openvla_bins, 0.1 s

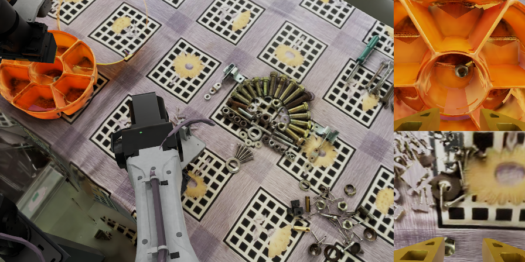R -64 103 720, -1 34 94, 80 56 -19, 26. L -311 -147 735, 3 23 97, 99 10 -6, 28. Camera 749, 0 -37 -93

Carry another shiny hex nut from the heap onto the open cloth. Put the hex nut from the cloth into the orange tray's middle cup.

139 125 127 129 130 131 69 137 131 127 127 129 131 77
